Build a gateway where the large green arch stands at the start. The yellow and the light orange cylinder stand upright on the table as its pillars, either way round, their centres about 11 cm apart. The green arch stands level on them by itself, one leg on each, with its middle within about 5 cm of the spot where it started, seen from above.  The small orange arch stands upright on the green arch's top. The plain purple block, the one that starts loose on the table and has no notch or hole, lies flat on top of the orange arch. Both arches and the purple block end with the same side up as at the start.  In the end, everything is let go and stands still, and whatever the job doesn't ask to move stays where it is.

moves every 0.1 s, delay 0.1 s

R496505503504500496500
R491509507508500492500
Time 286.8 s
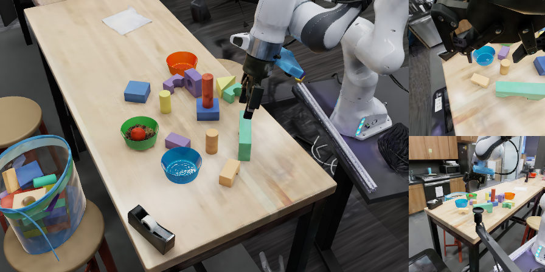C543 R525694483479595479506480402088e636603555

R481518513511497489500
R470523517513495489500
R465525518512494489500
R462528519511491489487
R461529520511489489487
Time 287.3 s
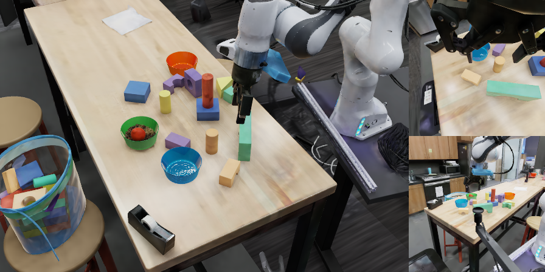C543 R519703489490599491510492401086e625603551

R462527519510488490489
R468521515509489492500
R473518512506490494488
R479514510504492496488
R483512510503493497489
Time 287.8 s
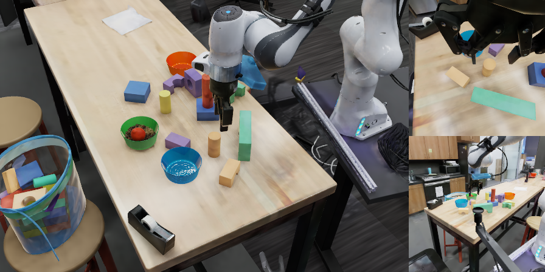C543 R509712494498600498520498402068e611605548

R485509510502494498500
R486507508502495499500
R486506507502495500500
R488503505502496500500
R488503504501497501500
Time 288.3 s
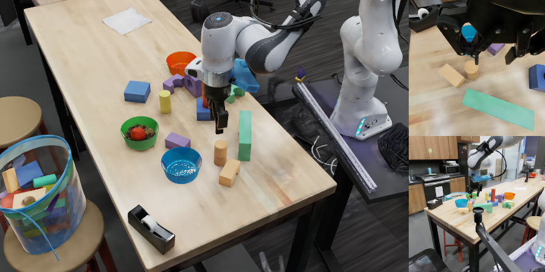C543 R507717496501600499525499403063e606607547

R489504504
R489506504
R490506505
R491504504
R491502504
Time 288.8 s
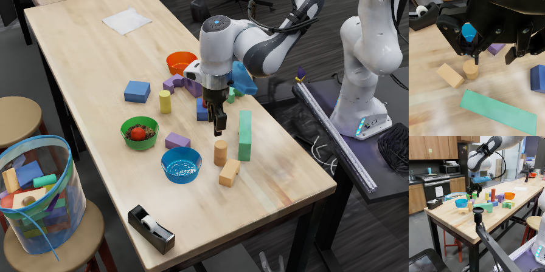C543 R506719496501600499526499403063e604607546

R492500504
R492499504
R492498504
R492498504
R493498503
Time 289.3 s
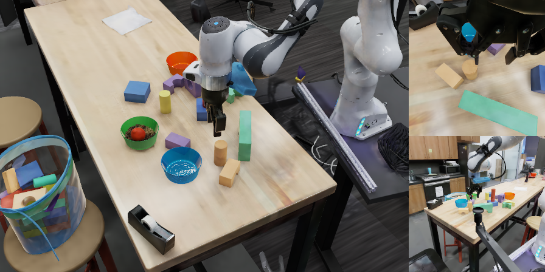C543 R505720496500600499526499404063e604607546

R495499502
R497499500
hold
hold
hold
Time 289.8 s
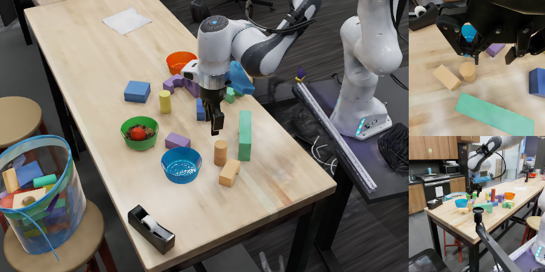C543 R503719497499600500527500404063e603608546

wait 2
R504497495
R506494489
R512491476
R519489465
R518491470
R519497473
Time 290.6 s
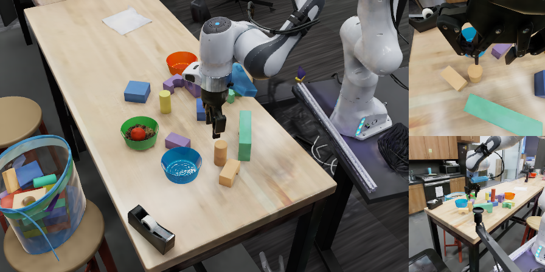C543 R505718491499600499529499404063e603608545

R517504478501502498500
R514512485502502498500
R511519490502502498500
R507525495501503499500
R504528497
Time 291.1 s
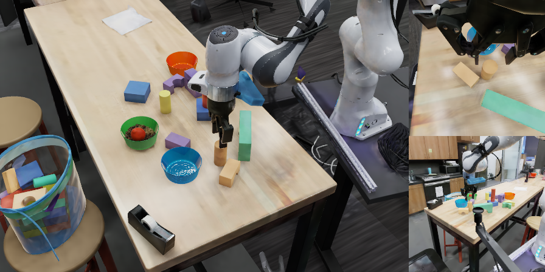C543 R509720484500600500530500404063e602608543

R503526498
R504524499
R505517499
R505512500
R505507500500502501460
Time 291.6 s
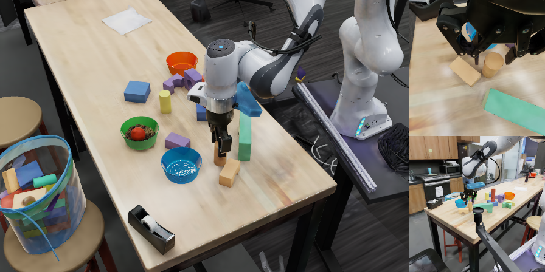C543 R509729483501600500529499404063e598610542

R506504500500502501460
R506503500500502501460
R506503500500502501460
R505503500500502501461
R505503500500502501468
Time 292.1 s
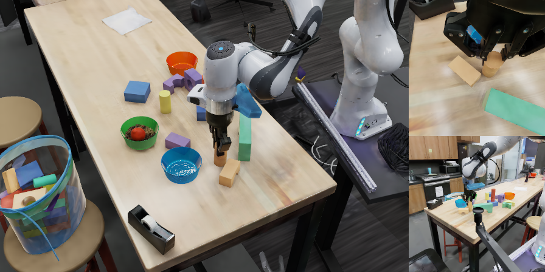C543 R509730483501600500529499404032e598610542

R506497501500502501468
R506490501500501501468
R507475509
R508461518500501502490
R511461532
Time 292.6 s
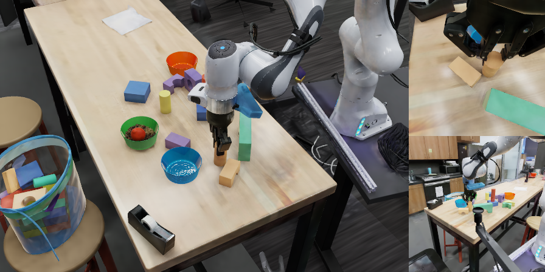C543 R508728483499600499528499404032e599610543

R514465545
R517473551
R518485553499499499490
R519493549
R519498543
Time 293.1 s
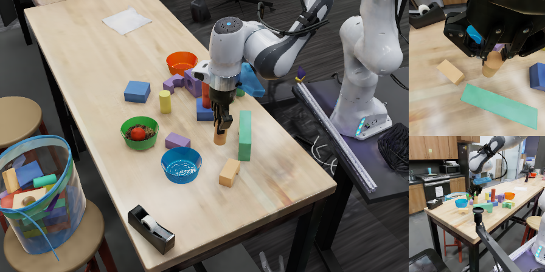C543 R509719498496600501526502404032e609606547

R515499532497499499490
R512501524497499500490
R509503519497499500490
R508504516497499500490
R507503513497499500490
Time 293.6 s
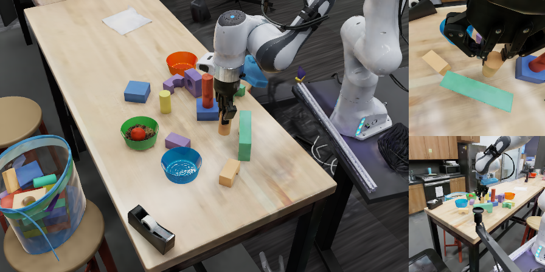C543 R513722510497600502527502404032e614604550

R506501512497499500490
R505500510497499501490
R504500508497499501490
R504501506497499500490
R504502505497499500490
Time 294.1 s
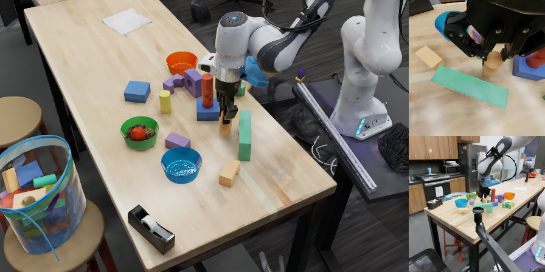C543 R514724513496600501527502404032e615604551

R503500504497499500490
R502499503497499500490
R502497502497499500490
R501496502497499500490
R501496502497499500490
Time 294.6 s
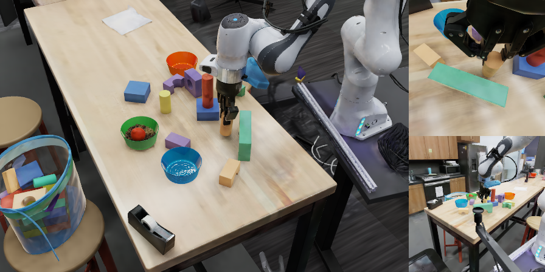C543 R514726513496600501527502404032e615604551

R501496502
R502496502
R502496502
R502497501
R502498500
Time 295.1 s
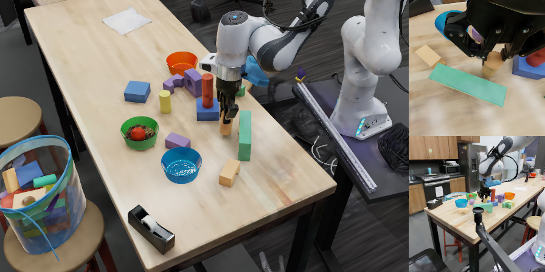C543 R514725514496600499528500404032e616604551

hold
hold
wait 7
R499505499501500498490
R499509499
R499513498501500496490
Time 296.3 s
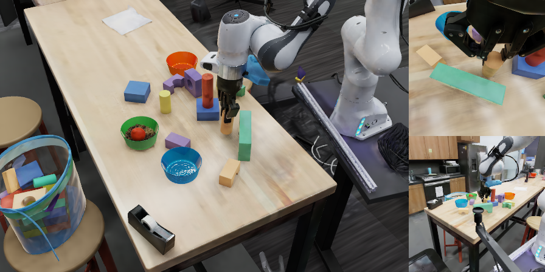C543 R515724514496600498528500404032e616604551

R499517498502500496490
R498516498502500496490
R496513498501501497490
R495508497
R493505497
